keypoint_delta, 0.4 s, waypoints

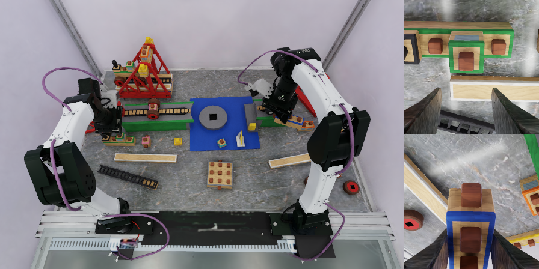R 274 685 453, -3 100 -3, 48 4 88, 31. L -362 741 434, 0 94 35, 100 1 -2, 39. Camera 850, -3 87 49, 100 3 0

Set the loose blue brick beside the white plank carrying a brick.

R591506497491499513455498497 L500500500496500500505500500
